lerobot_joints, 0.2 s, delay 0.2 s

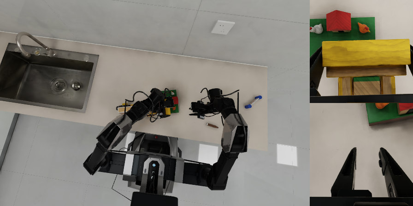R joints 8 137 -99 56 37 -85, 373 -188 92, -12 61 -78, 99 5 -11, 31. L joints -38 134 -97 17 -25 33, 377 -32 122, 15 -65 -75, -98 -21 -1, 95. Camera 239 20 950, 18 3 -98, 13 -99 -1
{"right_j1.pos": 7.7, "right_j2.pos": 137.5, "right_j3.pos": -99.0, "right_j4.pos": 56.0, "right_j5.pos": 37.2, "right_j6.pos": -84.5, "right_grip.pos": 30, "left_j1.pos": -37.5, "left_j2.pos": 133.8, "left_j3.pos": -96.6, "left_j4.pos": 16.8, "left_j5.pos": -24.6, "left_j6.pos": 33.0, "left_grip.pos": 92}

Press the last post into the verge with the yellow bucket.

{"right_j1.pos": 7.9, "right_j2.pos": 127.3, "right_j3.pos": -89.2, "right_j4.pos": 57.7, "right_j5.pos": 6.6, "right_j6.pos": -75.9, "right_grip.pos": 31, "left_j1.pos": -37.5, "left_j2.pos": 133.8, "left_j3.pos": -96.6, "left_j4.pos": 16.8, "left_j5.pos": -24.6, "left_j6.pos": 33.0, "left_grip.pos": 52}
